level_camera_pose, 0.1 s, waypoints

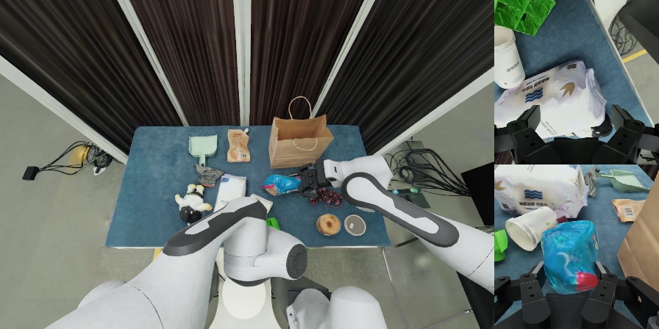R 183 784 247, -77 63 2, 3 1 100, 56. L -38 736 69, -42 86 29, -57 0 -82, 85. Camera 870, -1 92 39, 100 1 0
R546696312423563502503501600056 L491684267458586529443500418085

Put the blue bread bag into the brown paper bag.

R543687307447585502504500600057
